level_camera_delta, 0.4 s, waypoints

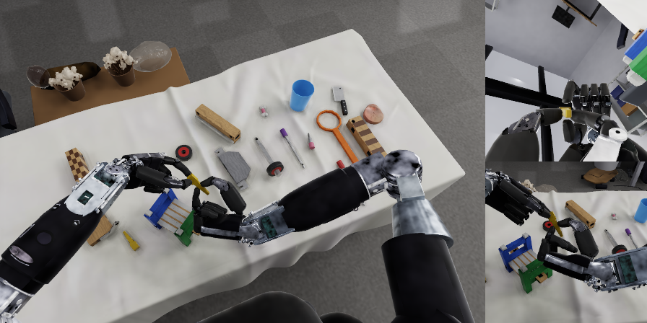R -84 595 243, -67 -20 72, -69 53 -50, 8, tips 27 27 141, 16 57 138, 2 26 75, -14 30 76, -32 34 79. L -103 580 253, 95 28 -12, -8 62 78, 22, tips -15 26 140, -5 71 136, 6 33 70, 22 35 69, 39 39 69. Camera 764, 1 89 45, 100 -1 0

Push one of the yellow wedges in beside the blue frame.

R500499500500500500492t500500500i500500500 L504502498500501500478t500506498i500494498
